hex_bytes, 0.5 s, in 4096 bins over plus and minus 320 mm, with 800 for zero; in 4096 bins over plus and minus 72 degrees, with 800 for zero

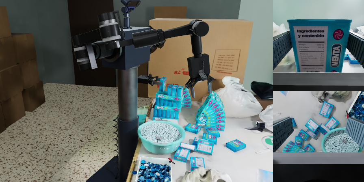R 332 421 1096, 20 98 7, -96 21 -20, 82. L 211 559 1745, 93 1 -37, -37 1 -93, 79. Base. Camera 884, 0 34 94, 100 0 0

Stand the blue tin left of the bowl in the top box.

8008008008008008000017608118A77EF81B7FC8B6800800800
